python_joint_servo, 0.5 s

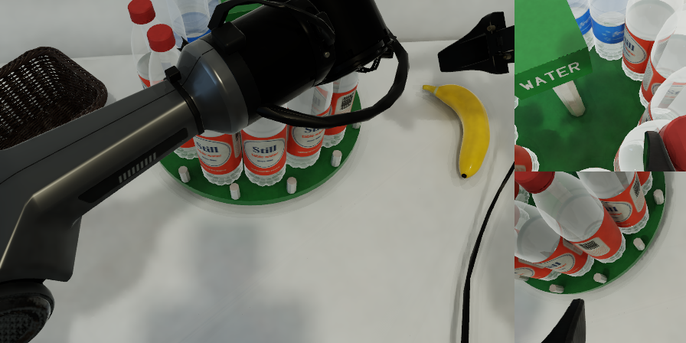R joints -13 84 -69 43 67 -46, 349 -225 251, 43 52 -73, 43 -83 -34, 100. L joints -59 111 -106 38 64 -55, 368 -45 256, 69 -8 -72, -16 -99 -4, 30. Camera -8 10 587, 54 3 -84, -1 -100 -4
right.servo_j([-0.220, 1.461, -1.208, 0.743, 1.171, -0.799])
right.gripper.move(0.100)
left.servo_j([-1.035, 1.938, -1.858, 0.659, 1.122, -0.958])
left.gripper.move(0.030)

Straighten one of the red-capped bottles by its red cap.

left.servo_j([-1.072, 1.958, -1.905, 0.754, 1.197, -1.115])
left.gripper.move(0.022)
